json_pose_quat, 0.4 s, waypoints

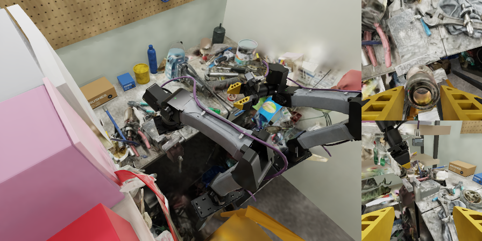R 273 -8 251, 25 96 -9, 97 -25 -2, 65. L 283 283 216, 37 -5 -93, -10 -100 1, 37. Camera -105 425 827, 52 -27 -81, -45 -89 0
{"right": {"position": [0.273, -0.008, 0.251], "rotation": [0.418, -0.587, -0.447, -0.530], "gripper": 0.065}, "left": {"position": [0.283, 0.283, 0.216], "rotation": [0.015, 0.980, -0.047, 0.191], "gripper": 0.037}}

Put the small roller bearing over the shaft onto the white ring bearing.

{"right": {"rotation": [0.417, -0.587, -0.447, -0.530]}, "left": {"position": [0.290, 0.286, 0.207], "rotation": [0.006, 0.991, -0.039, 0.128], "gripper": 0.032}}
